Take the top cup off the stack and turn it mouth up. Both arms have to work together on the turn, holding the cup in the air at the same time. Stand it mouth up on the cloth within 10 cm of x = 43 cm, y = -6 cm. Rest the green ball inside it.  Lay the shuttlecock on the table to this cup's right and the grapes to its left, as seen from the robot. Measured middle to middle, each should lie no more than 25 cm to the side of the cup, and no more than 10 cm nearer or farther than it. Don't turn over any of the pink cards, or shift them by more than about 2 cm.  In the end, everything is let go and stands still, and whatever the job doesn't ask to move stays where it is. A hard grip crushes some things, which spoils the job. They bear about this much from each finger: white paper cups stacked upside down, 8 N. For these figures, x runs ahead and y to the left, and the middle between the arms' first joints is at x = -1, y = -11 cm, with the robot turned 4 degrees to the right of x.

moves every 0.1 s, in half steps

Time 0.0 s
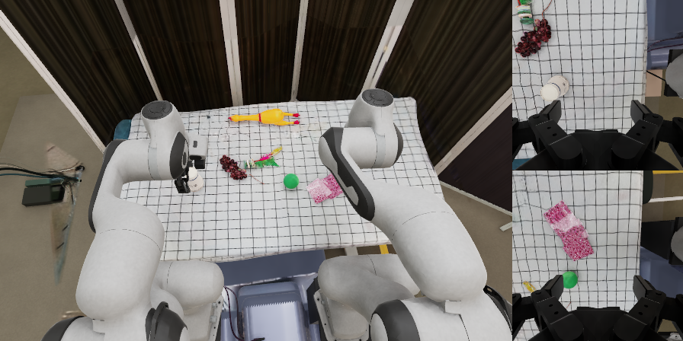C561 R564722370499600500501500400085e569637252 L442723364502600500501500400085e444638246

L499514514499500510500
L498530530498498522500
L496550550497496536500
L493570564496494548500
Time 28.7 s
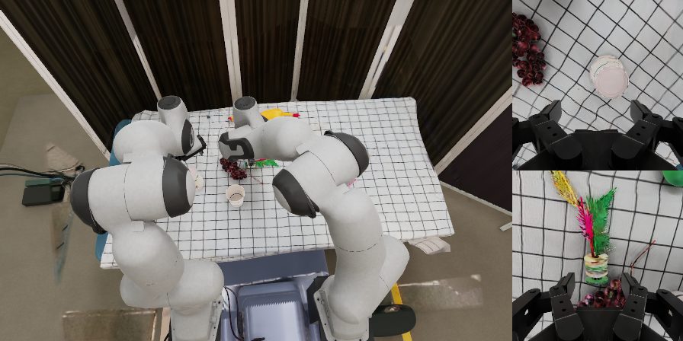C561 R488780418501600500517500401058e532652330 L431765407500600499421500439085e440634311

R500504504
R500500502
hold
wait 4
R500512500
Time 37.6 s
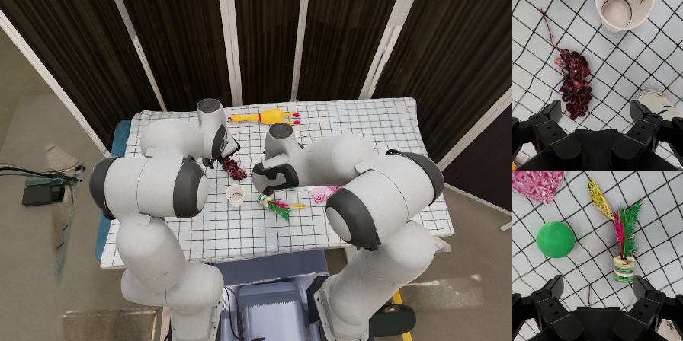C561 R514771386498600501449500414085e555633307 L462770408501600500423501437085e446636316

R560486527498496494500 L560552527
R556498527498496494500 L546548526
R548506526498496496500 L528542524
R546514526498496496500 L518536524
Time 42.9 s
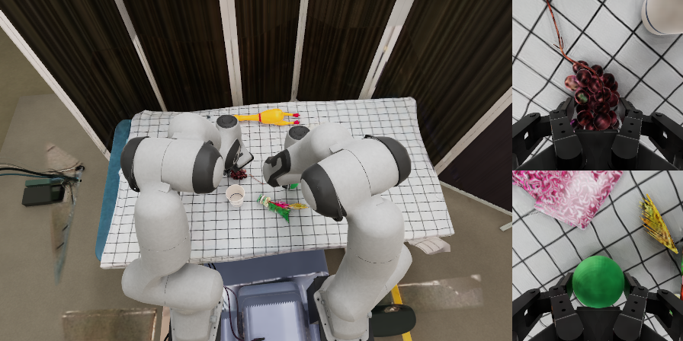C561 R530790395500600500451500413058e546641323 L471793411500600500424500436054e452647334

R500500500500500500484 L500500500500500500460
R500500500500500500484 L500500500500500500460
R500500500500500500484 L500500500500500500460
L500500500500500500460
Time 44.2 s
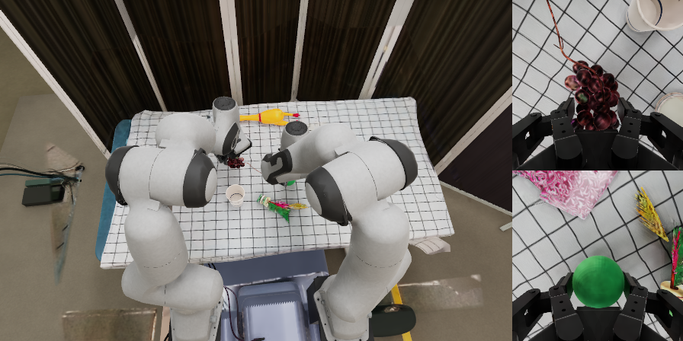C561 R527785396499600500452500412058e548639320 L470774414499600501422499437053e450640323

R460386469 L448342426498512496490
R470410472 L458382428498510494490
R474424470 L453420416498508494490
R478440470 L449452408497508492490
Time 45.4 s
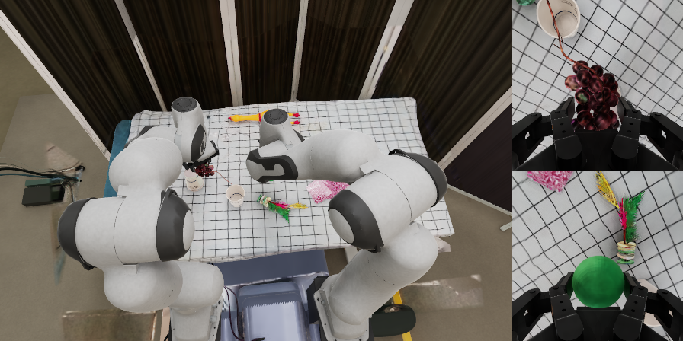C561 R507763390498600500452499412058e556632306 L443752393497600499418497443053e442630291

R451476466500504494490 L441486407501508492490
R462480471500504494490 L452488418501506492490
R460484471500504494490 L451490416502506494490
R458490473500504494490 L447494413502508494490
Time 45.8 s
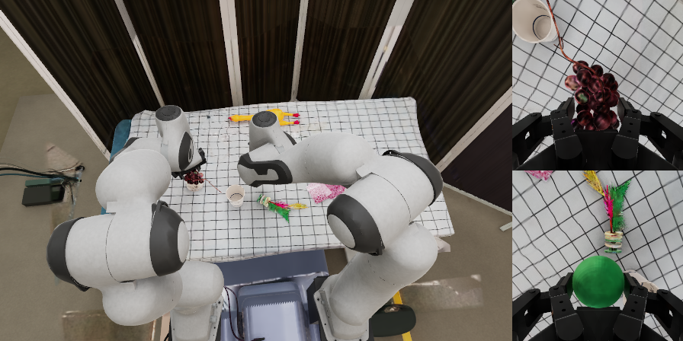C561 R499761387497600500452499412058e554632305 L434752385499600499417498444053e441629284

R450492472500504494490 L439498409502510496490
R460496477500504494490 L450498422502508496490
R456502476498504494490 L456518426502508498490
R452508476499506492490 L461536431504510498490
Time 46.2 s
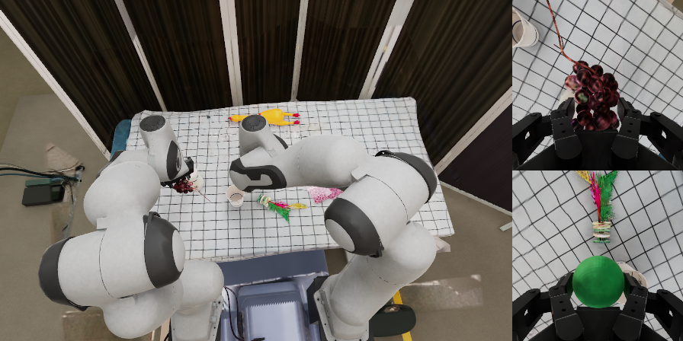C561 R491761383497600501452499412058e552633305 L425754377500600498416499445053e440629278

R444512475499506492490 L459556431504510498490
R455510480498506494490 L469546441502508498490
R455512480498504494490 L480560452502508498490
R455514482500506494490 L491572467502508498490
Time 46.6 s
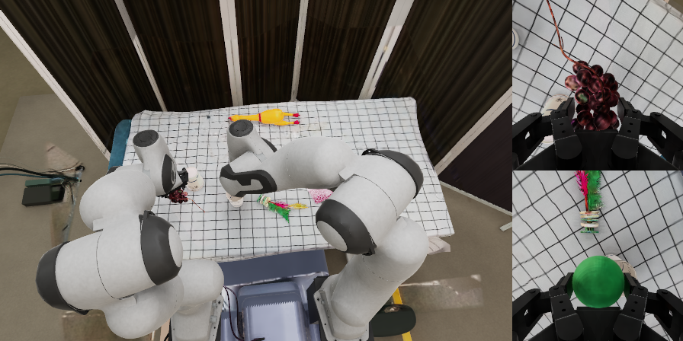C561 R484763380498600500453499412058e548634307 L420762371500600500415500447053e439629279

R449516480500506496490 L494590475500508500490
R461512485500506496490 L496576478498506500490
R465512487500506496490 L498582480498506500490
R469512489500506498490 L497582484498506498490
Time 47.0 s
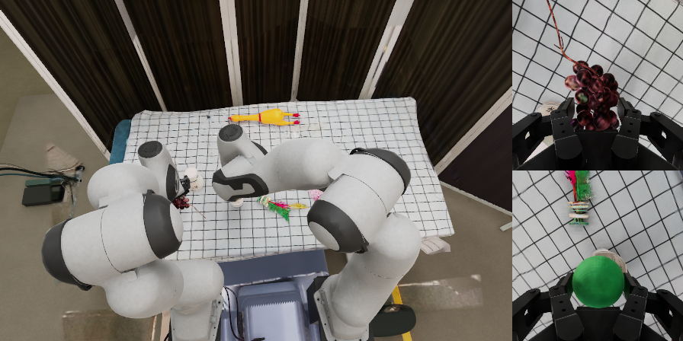C561 R477766378499600500453499412058e544635308 L420773370499600500415499447053e438630289

R473510492500506498490 L499574484500506498490
R481506492502506498490 L503572482498506498490
R488502495502508498490 L507564485
R496498496502508498490 L509554485
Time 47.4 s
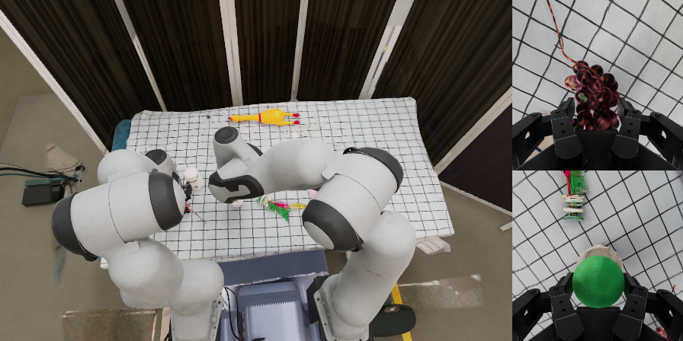C561 R475767377500600500453499412058e542636309 L419783370498600499414498449052e437631301

R498496498502506498490 L507540489
R500494498502506498490 L505532490
R500494498502506498490 L505526492
R500496498 L504522494
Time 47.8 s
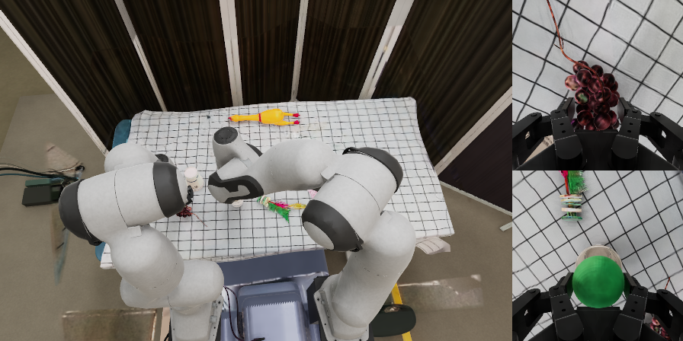C561 R474767377499600500451499413058e542636309 L419789369498600499414498449052e437633308

R502496498 L506520494
R504496500 L506518494
R506496502 L508518495
R508496503 L508518497
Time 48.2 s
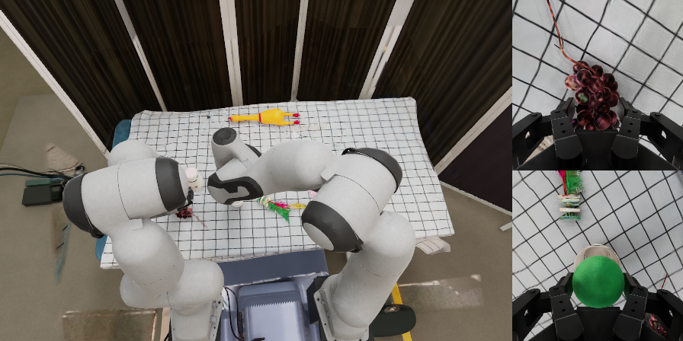C561 R474767377500600500450500413058e542636309 L419792369499600499414498449052e437634312

R506496502 L508512497
R504496500 L506508494
R502496498 L506502494
R502496498 L506500494
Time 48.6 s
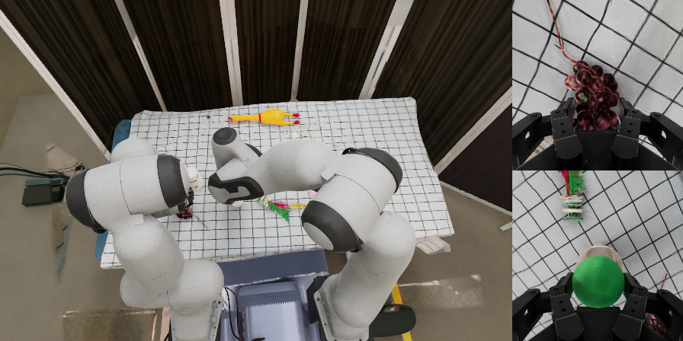C561 R474767377500600501450501413058e542636309 L419793369498600499414498450052e437635314

R500496496 L506498494
R500496496 L506498494
R502498496 L504498494
R502498496 L501498492
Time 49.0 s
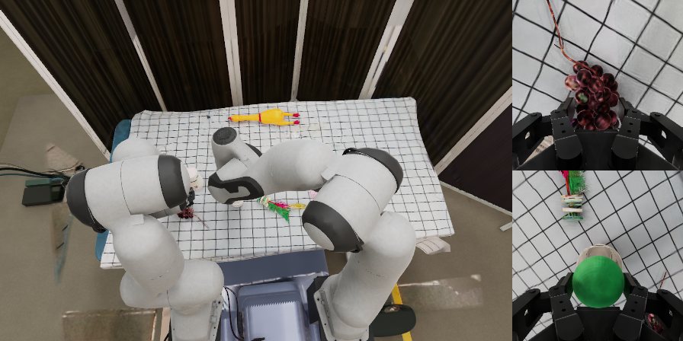C561 R474767377500600501450501413058e542636308 L420793369500600499413499450052e437635314

R502500496 L499498492
R502500496 L499498492
R502502496 L500498494
L502498494
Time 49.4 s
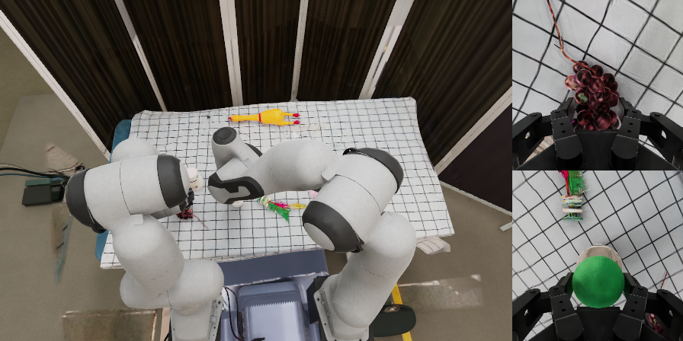C561 R474767377500600501450501413058e542636308 L420793369500600499413499450052e437635314

L502496496
L502496498
L502496498
L502496498
L502496498
L502496498
L502496498
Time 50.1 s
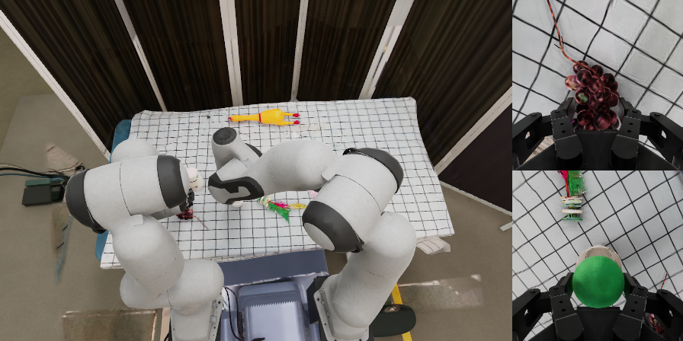C561 R475767377501600500450501413058e542636308 L420793368500600499413500450052e437635313

hold
hold
hold
hold
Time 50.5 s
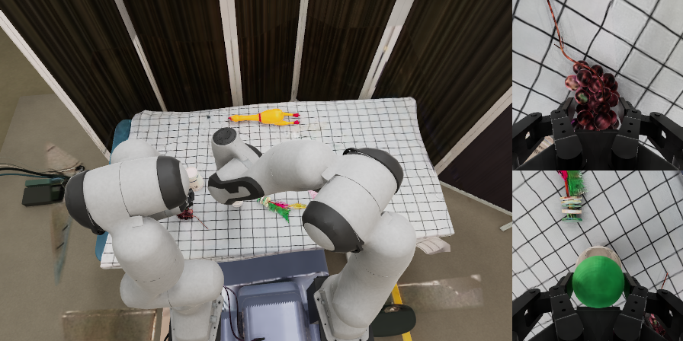C561 R475767377501600500450501413058e542636308 L420793368500600500413500450052e437635313

hold
hold
hold
R500514500 L500502500500500498522
R500530500 L500500500500500498522
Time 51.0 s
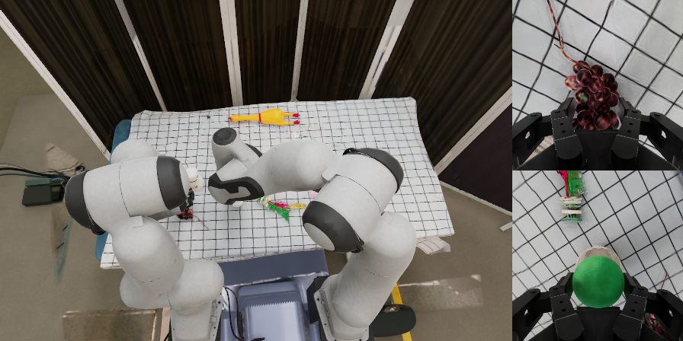C561 R475767376501600500450501413058e542636308 L420793368500600500413500450055e437635313

R500540500 L500500500500500500522
R498550504 L498500500500500500516
R496548506 L496482500
R491544509 L496462500
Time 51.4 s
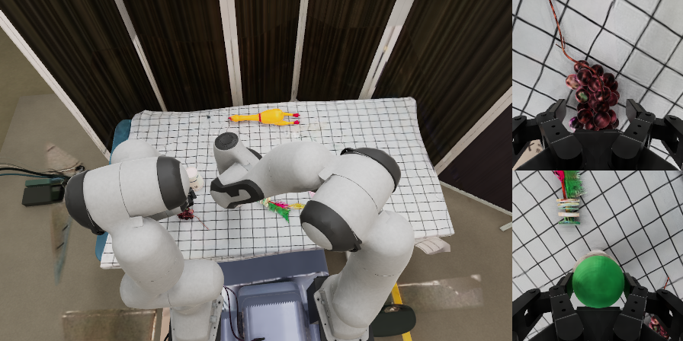C561 R476771375501600501451501413058e541637309 L420792368501600500413500450074e437634311

R491534511 L496434500
R491524511 L494410500
R491518511 L494398498
R489516511 L484396495
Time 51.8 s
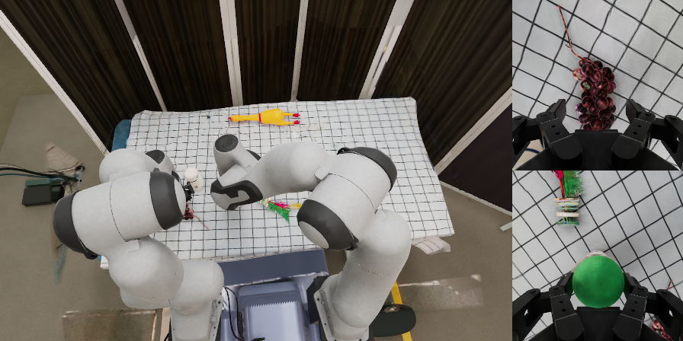C561 R476773375501600501451501413058e540637310 L420781369502600499413501451074e437631299

R489514511 L471398490
R489514511 L461406487
R491514511 L441420485
R491512509 L427432486
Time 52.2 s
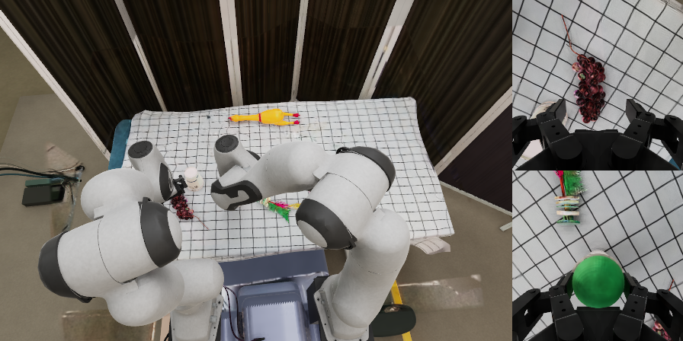C561 R476774376501600501450501413058e539638310 L416767368502600500414502450074e438629282

R491508507 L419442489
R492502505498500502520 L418454493
R494498502498500502520 L424462498
R498496500498498500520 L444476500498502506500
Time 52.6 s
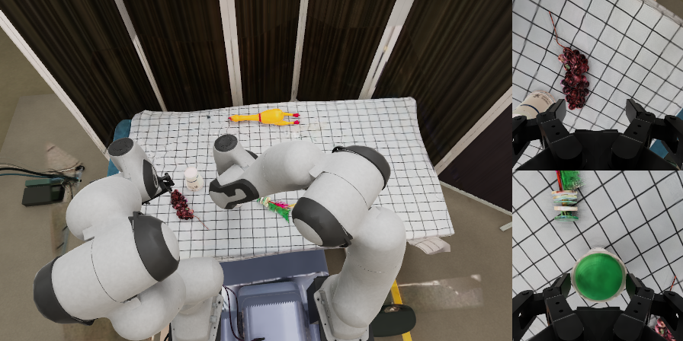C561 R474775377500600501449500414073e538639312 L406760367503600501414503449074e439630275

R502496498500496500510 L464486501496502506500
R504486498 L478494502496502506500
R506476496 L482498503496502506500
R506446496 L482498503498502506500
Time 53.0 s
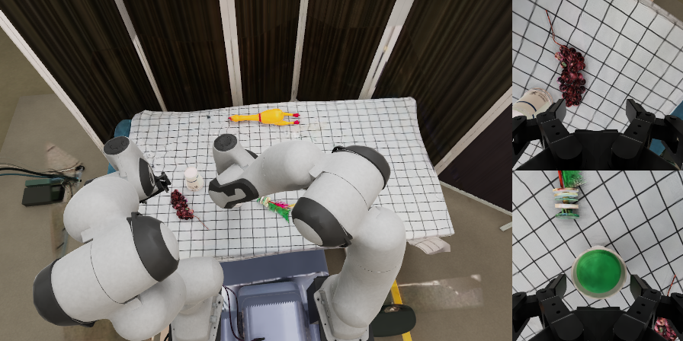C561 R474774377500600501450500413078e538639311 L404759366502600501414502449074e438630275

R506420494 L484498503498502506500
R512396495 L486500503
R519388493 L490500503
R525396494 L494502502
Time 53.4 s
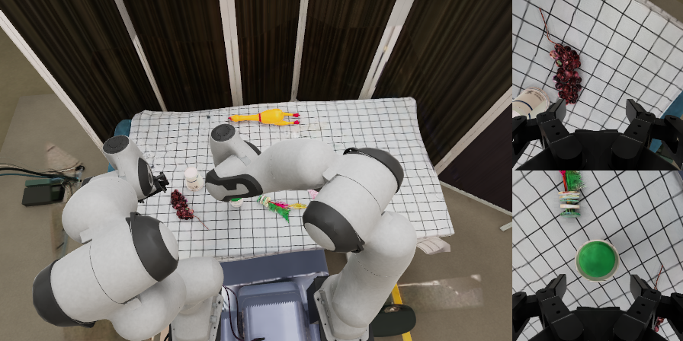C561 R472762377499600499450499413078e543636308 L402758366500600500413500450074e438630275

R529422494 L498504502
R534440497 L502504502
R538456497 L504506502
R540464497502500494500 L504506502
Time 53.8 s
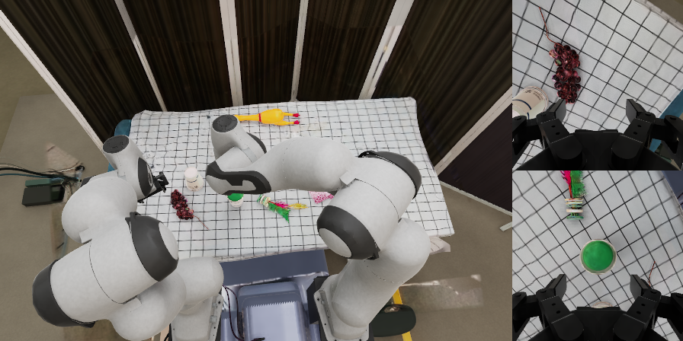C561 R474754377498600499450498414078e548633304 L402758366500600500414500449074e438630275

R540468497 L502504502
R538470497 L500504502
R537472495
R537472495
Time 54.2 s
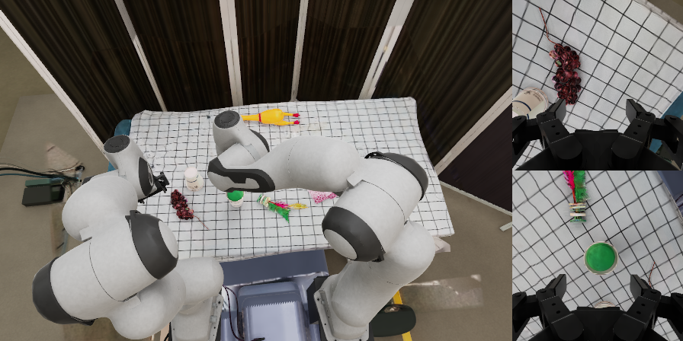C561 R476751378498600499449498414078e550633303 L403759366500600499414500449074e438630276

R537474493
R537474493
R535480493
R533484493
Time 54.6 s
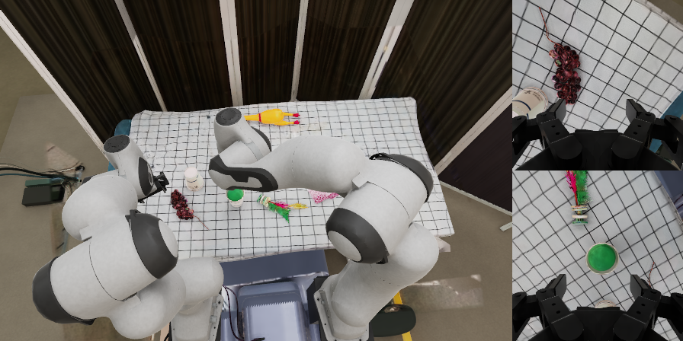C561 R477748378498600499449498414078e552632302 L402759367500600499414500449074e438630276

R531490492502496496500
R529492492502496496500
R529492492
R529492490
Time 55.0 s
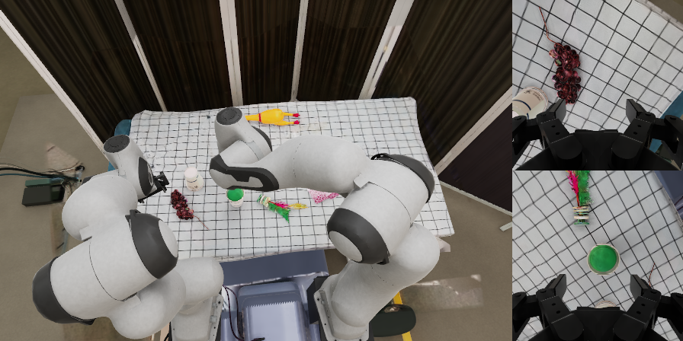C561 R478748378499600499450499413078e553632302 L402759367500600500414500449074e438630276

R525492490
R517494491
R507496493
R500498496
